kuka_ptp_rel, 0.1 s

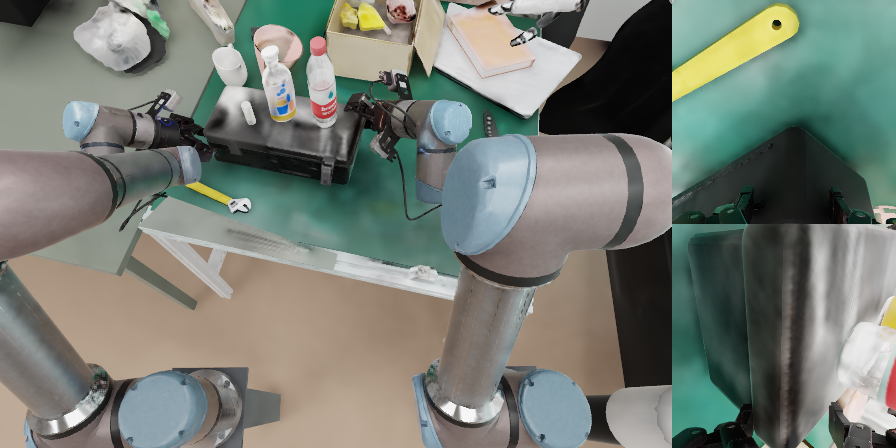R joints 91 -62 117 -189 -58 41, 649 -20 136, 58 54 -61, 18 65 74, 63. L joints 96 -62 114 -164 -129 58, 610 340 89, 36 -59 -72, 85 52 -1, 62. Camera 8 17 911, 41 2 -91, 0 -100 -2

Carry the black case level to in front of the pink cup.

R: PTP_REL {A1 0.52, A2 0.47, A3 -0.76, A4 0.07, A5 -0.36, A6 0.42}
R: GRIP(62.6)
L: PTP_REL {A1 0.49, A2 0.34, A3 -0.82, A4 0.87, A5 -0.18, A6 0.60}
L: GRIP(31.8)
